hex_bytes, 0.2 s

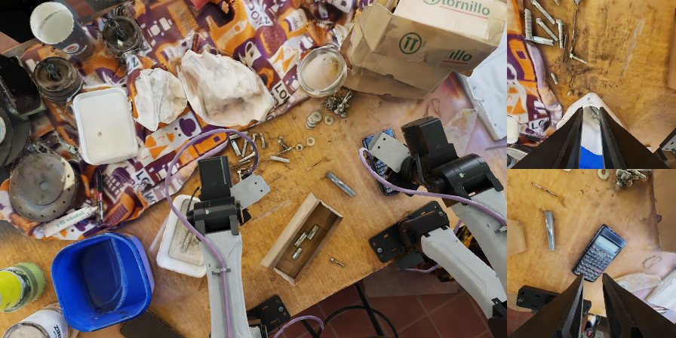R 322 823 39, -5 99 13, 55 -8 83, 25. L -58 831 -47, 0 100 3, 59 3 -81, 21. Camera 948, 0 100 4, 100 0 0

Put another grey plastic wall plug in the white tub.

800800800800800800B7AACC79487A80A7FAB23C05
